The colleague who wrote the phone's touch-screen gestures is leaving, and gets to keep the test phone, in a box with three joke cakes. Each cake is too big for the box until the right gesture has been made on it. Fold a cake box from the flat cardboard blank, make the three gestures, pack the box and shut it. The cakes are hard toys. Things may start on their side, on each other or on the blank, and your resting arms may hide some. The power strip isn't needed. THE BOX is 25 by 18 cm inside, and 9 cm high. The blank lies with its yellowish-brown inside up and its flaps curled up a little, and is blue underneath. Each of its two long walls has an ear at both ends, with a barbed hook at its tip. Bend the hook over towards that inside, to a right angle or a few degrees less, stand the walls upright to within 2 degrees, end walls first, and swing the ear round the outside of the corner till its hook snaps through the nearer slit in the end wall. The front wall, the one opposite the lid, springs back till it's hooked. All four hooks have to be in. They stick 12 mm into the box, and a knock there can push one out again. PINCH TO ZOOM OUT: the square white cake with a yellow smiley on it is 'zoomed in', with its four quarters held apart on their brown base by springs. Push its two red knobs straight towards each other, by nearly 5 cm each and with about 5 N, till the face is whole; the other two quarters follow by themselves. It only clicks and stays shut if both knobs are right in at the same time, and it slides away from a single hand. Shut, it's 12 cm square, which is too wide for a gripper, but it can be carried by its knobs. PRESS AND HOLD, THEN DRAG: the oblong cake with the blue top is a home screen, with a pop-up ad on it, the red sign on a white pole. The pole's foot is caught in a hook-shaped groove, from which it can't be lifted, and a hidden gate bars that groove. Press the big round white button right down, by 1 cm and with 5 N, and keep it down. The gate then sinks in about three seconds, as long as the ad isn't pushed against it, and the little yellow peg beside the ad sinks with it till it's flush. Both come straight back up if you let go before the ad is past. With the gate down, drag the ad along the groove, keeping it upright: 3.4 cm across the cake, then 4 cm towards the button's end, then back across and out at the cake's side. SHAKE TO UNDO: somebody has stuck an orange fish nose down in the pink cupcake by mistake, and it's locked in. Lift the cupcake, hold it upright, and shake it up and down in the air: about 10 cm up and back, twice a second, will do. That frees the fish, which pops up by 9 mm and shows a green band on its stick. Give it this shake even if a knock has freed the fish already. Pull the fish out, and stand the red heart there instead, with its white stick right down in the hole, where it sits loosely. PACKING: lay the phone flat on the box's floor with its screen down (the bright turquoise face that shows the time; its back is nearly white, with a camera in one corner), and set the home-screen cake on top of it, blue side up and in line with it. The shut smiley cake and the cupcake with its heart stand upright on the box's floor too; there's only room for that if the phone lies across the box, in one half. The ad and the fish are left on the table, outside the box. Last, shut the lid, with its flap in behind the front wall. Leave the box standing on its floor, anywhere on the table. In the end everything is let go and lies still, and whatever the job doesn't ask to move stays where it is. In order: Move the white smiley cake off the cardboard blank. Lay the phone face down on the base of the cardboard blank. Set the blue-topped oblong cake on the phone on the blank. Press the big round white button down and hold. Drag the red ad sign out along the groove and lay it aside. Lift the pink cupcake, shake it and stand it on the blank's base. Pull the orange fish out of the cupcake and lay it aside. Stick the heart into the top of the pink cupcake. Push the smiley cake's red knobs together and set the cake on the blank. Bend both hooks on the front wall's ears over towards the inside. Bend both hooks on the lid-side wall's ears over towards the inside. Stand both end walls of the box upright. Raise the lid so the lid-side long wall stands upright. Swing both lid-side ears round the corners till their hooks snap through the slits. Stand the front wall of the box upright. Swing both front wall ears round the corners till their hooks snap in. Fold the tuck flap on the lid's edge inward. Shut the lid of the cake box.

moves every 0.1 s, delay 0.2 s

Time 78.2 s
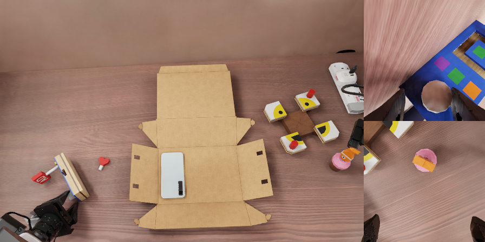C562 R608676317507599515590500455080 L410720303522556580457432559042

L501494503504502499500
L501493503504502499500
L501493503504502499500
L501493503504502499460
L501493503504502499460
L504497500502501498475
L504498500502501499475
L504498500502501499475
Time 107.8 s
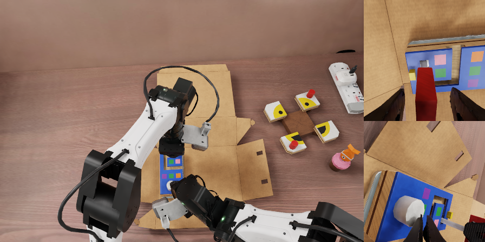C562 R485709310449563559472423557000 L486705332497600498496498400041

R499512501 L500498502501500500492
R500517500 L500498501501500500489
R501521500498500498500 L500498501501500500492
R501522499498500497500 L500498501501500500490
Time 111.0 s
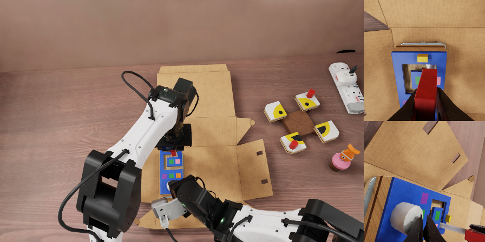C562 R484710311446559561475420555000 L486705334499600497600501504015

R505521497496499495500 L500498499
R505521496496499495500 L500498499
R505521497497500495500 L500498499
R505521497497500495500 L500498499
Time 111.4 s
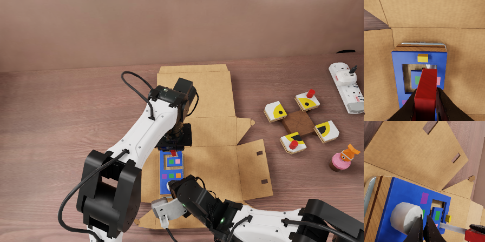C562 R484710311446559561475420555000 L486705334499600497600501505015

R505521496496499495500 L500498499
R505521496496499495500
R505521497496499495500 L500498500
R505521497497500495500 L500497500
R505521497497500495500 L500497501
R505521496496499495500 L500497501
R505521497496499495500 L500496501
R505521496496499495500 L500496501
R500500500500500500500 L500500500500500500500
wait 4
L500499500
L500497501
L500496501501501499500
L500496502
L500496501
L500496501
L500496501
L500496501
L500496501
L500496501
L500497501
L500497501
L500497501
L500497501
L500497501
L500497501
L500497501
L500498501
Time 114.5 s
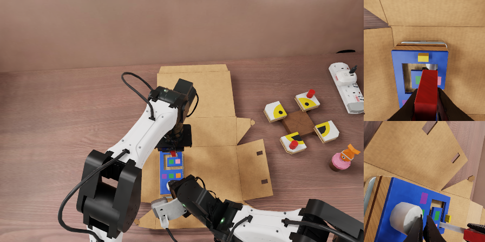C562 R484709311446559561475420555000 L486706333499600496600502505015

hold
R501507499499500498500
R504517498497500496500
R505522497496500495500
R505521497497500495500
R504516498498500496500
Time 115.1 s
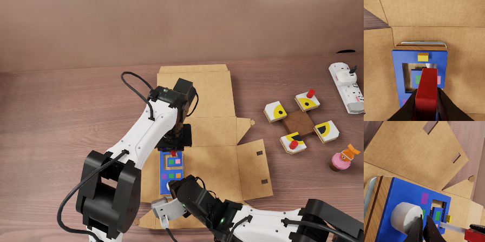C562 R484710311447559560475421555000 L486705333499600497600501505015

R504513498498500497500
R504512498498500497500
R504512498498500497500
R504512498498500497500
R504512498498500497500
R504512498498500497500
R504512498498500497500
R504512498498500497500
R504511498498500497500
R504511498498500497500
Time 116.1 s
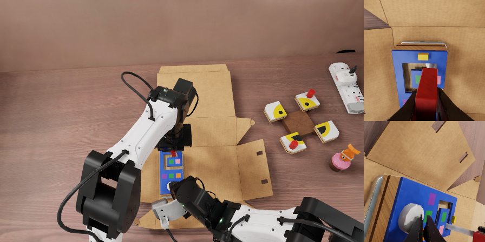C562 R484712311447560560474421556000 L486705333499600497600501505015

R504511498498500497500
R504511498498500497500
R504511498498500497500 L502500501
R504511498498500497500 L504500502
R504511498498500497500 L504500502
R504511498498500497500 L503500501
R504511498498500497500 L502502500
R504511498498500497500 L502502499
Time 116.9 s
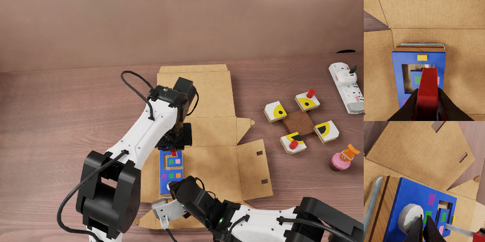C562 R484712311447560560474421556000 L486705334499600498600501505015

R504511498498500497500 L502502499
R504511498498500497500 L502502499
R504511498498500497500 L502502499
R504511498498500497500 L502503499
R504511498498500497500 L502502499
R504511498498500497500 L502502499
R504511498498500497500 L502502500
R504511498498500497500 L502502500
R504511498498500497500 L501503499
R504511498498500497500 L501503499
R504511498498500497500 L501504498
R504511498498500497500 L501504499
